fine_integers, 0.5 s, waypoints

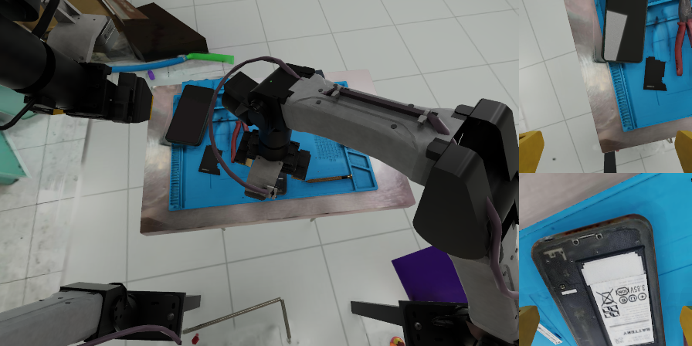R 298 44 28, -1 0 -100, 25 97 0, 93. L 293 292 243, 35 -4 -94, -8 -100 1, 87. Camera 51 62 566, 40 1 -92, 3 -100 0
29774,4406,2770,-3987,-31028,16,9303,29252,29215,24264,30621,-1267,5559,8654

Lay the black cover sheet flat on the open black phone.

29579,1094,11559,-6660,-31310,-1346,9400,30434,25720,19255,30944,-1145,4339,8140
